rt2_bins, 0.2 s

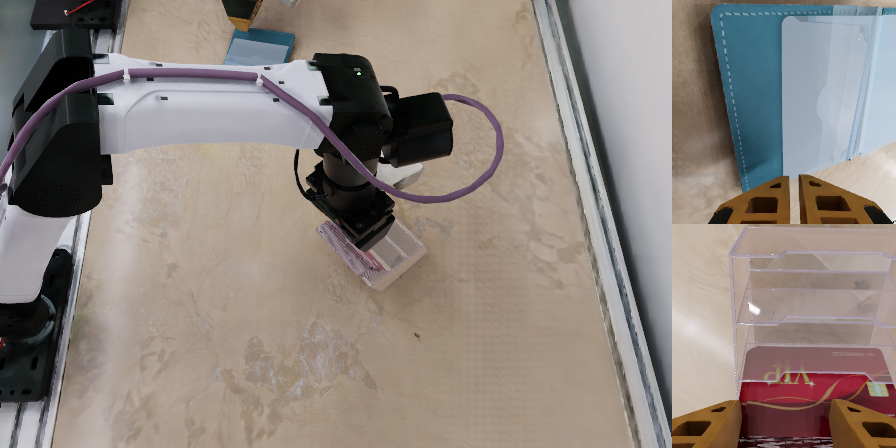R 411 -208 86, 1 0 -100, 65 -76 1, 42. L 255 185 39, -10 -41 -91, -22 -88 42, 0. Camera 382 -537 753, 2 44 -90, 100 -3 1

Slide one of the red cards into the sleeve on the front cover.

0 128 128 128 128 128 128 140 128 128 128 128 128 128 255
